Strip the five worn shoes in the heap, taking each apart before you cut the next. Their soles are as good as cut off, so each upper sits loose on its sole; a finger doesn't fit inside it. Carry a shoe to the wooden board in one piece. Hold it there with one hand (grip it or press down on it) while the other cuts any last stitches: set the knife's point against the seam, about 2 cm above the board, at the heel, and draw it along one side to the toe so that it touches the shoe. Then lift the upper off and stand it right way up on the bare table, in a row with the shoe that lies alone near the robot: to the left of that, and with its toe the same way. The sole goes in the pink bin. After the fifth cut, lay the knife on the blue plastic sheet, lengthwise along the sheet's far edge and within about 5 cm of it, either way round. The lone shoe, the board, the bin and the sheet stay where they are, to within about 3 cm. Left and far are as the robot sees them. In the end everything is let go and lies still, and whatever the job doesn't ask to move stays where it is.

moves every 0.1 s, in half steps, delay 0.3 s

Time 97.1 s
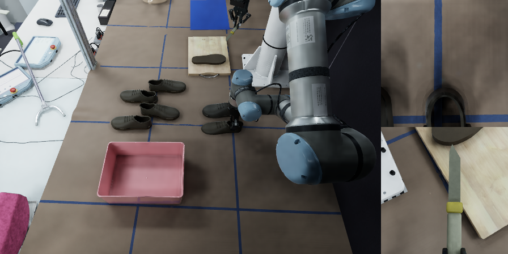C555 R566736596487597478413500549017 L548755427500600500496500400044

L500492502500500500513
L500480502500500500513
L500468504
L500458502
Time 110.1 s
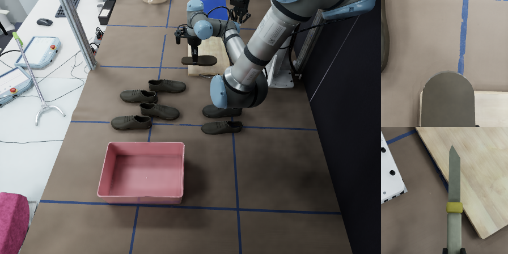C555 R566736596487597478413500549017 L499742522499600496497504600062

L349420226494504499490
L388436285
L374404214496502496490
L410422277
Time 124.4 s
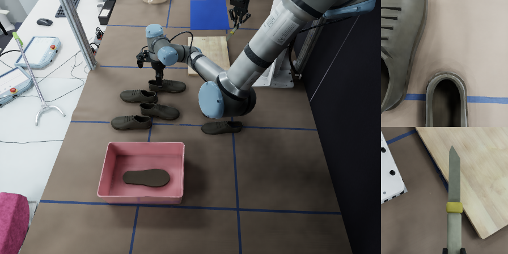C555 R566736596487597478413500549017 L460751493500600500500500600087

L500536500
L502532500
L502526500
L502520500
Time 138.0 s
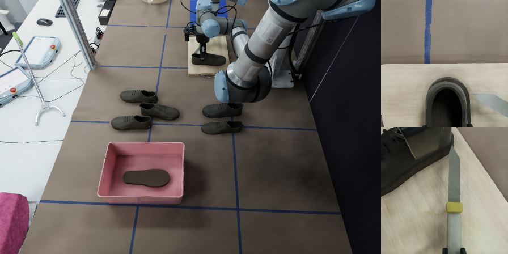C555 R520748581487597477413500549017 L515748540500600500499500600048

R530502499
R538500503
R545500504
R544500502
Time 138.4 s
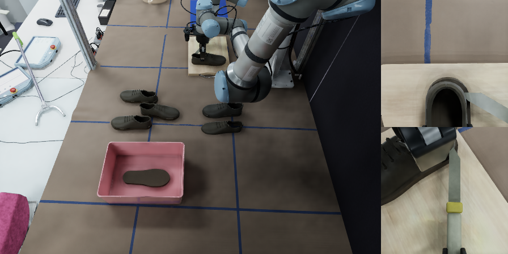C555 R521749578487597478413500550017 L515748540500600500499500600048

R546500502
R548500502
R546500502
R548500502
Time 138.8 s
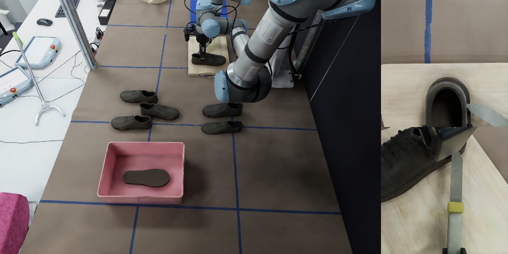C555 R526749579487597478413500550018 L515748540500600500499500600048

R548498502
R546498500
R546498502
R548500502
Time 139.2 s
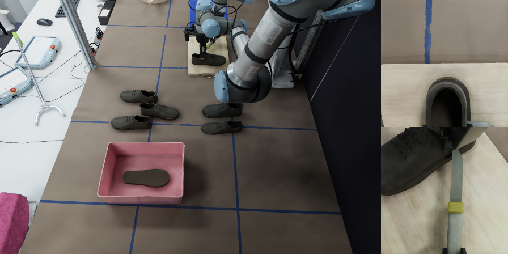C555 R532749580487597478413500550018 L515748540500600500499500600048

R547500504
R547500504
R547500506
R545500506
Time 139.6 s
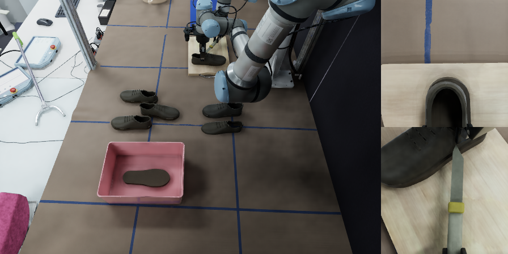C555 R537749580487597478413500550018 L515748540500600500499500600048

R547500506
R547500506
R545500506
R547498504
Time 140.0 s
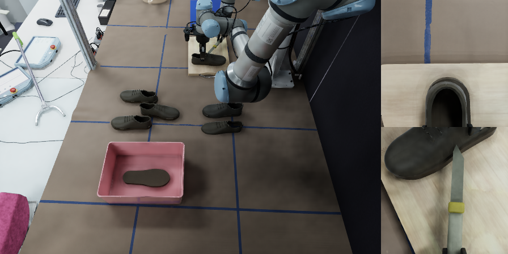C555 R543749581487597478413500550018 L515748541500600500500500600048

R547500504
R544500502
R546500500
R546500498
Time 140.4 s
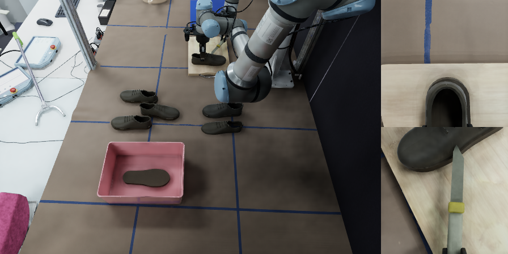C555 R548749581487597478413500550018 L515748541500600500500500600048

R544500496
R545500492
R545500490
R543500488
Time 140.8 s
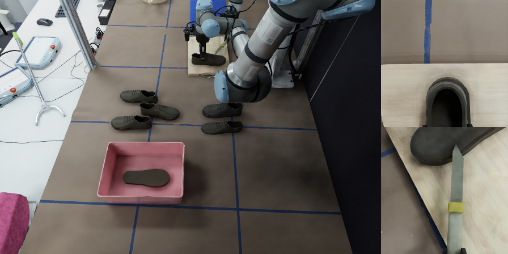C555 R554748581487597477413500550018 L515748541500600500500500600048

R541500482
R538500478
R534502477
R536500479
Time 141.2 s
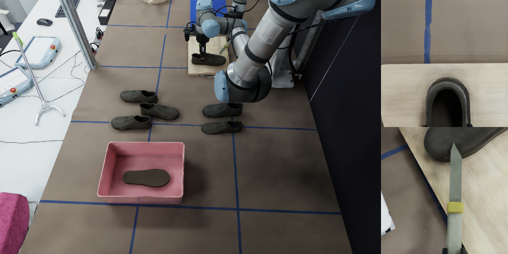C555 R559748580487597477413500549018 L515748541500600500500500600048

R537498483
R530490497
R523484512
R514478525
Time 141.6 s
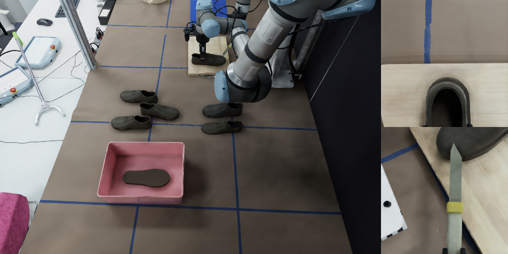C555 R563749577487597478413500549017 L515748541500600500500500600048

R509474535
R507472537
R505476532
R505476532 L500488500
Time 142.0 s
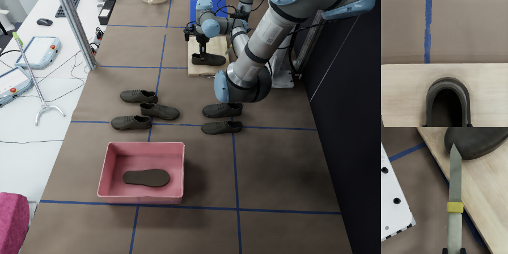C555 R566746579487597478413500549017 L515748540500600500499500600048

R503476532 L500476500
R503474534 L500466500
R503472536 L498456500
R503472538 L498452502
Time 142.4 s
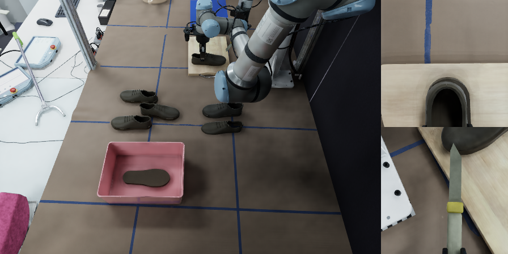C555 R566743583487597478413500549017 L515747540500600499499501600048

R503472538 L498450502
R503472538 L498448502
R503472538 L498448502
R503478528 L498460500
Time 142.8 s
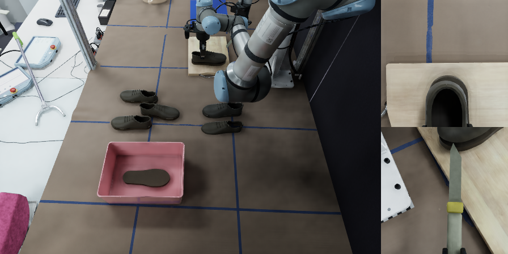C555 R567740587487597478413500549017 L515743540500600499499501600048

R502484520 L498472500
R501492512 L500482500
R501496506 L500490500
L500494502
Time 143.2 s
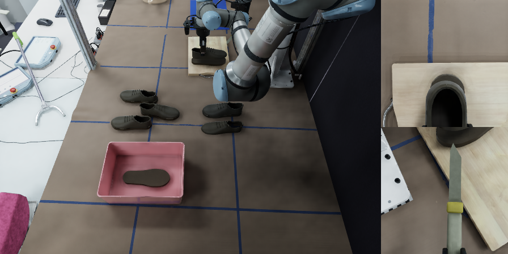C555 R567737591487597478413500549017 L515737540500600499499501600048

L498496502
hold
hold
hold
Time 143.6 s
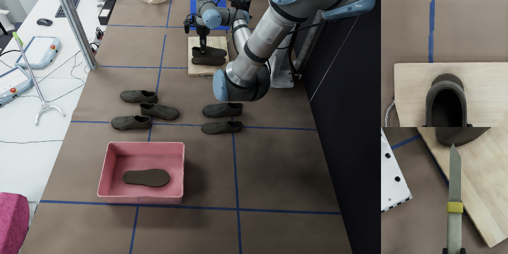C555 R567736592487597478413500549017 L515736540500600500499500600048

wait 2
L500502498
L499504492500504500490
L498504482500510500490
L495506470500516500490
L494506456500524500490
L493506444500532500490
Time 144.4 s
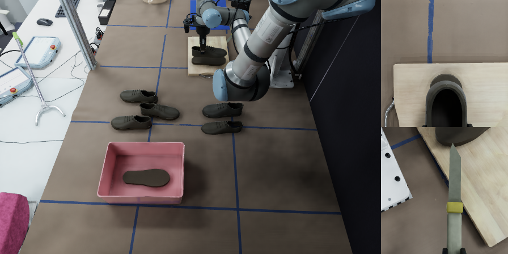C555 R567736592487597478413500549017 L514736541500600500500500600048

L492506432500538500490
L491506422500546500490
L490504411500552500490
L489504403500558500490
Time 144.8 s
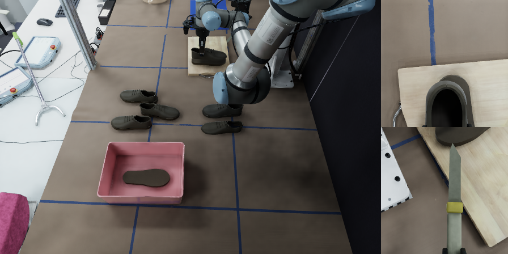C555 R567736592487597478413500549017 L514736535500600500511500599048

L490502392498564500490
L490498386498568500490
L491496380498572498490
L493492374500576498490
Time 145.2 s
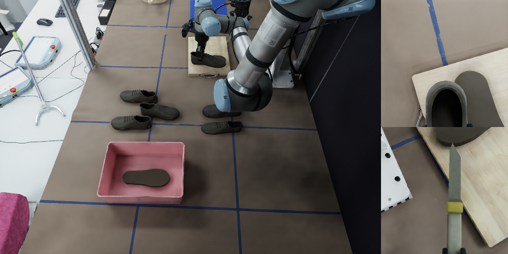C555 R567736592487597478413500549017 L512737525500600500533500595048

L496488370500578498490
L498484366500580500490
L502480365500582500490
L504476363500584500490
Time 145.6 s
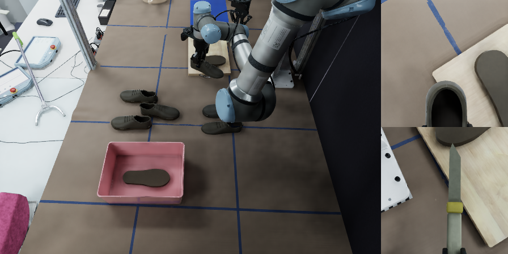C555 R567736592487597478413500549018 L511736511500600500560500580048

L508472363500586500490
L510468365500586500490
L514464366500586500490
L516462370500586500490
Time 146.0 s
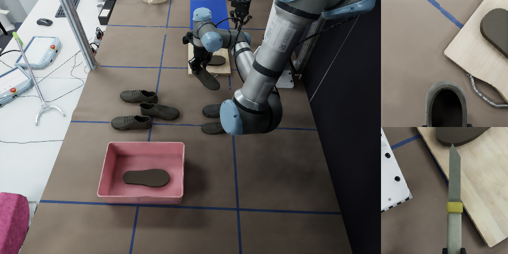C555 R567737592487597478413500549018 L511734495500600500583500555048

L519458374500584500490
L521456380500584500490
L524454385500580500490
L524452391500578500490
